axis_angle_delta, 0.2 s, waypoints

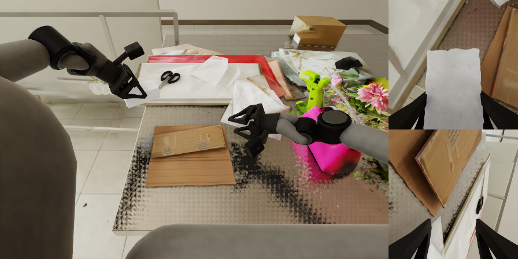R 491 -65 61, 44 77 -47, 16 45 88, 48. L 566 230 133, 31 -57 -76, -88 -47 0, 49. Base. Camera 65 60 482, 69 0 -72, 1 -100 0

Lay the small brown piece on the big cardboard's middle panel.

right position: -0.5 -1.7 3.0; rotation: -0.01 0.98 -0.21 1.9; gripper: 5.0
left position: 0.0 0.0 0.0; gripper: 4.4
base: 0.0 0.0 0.0
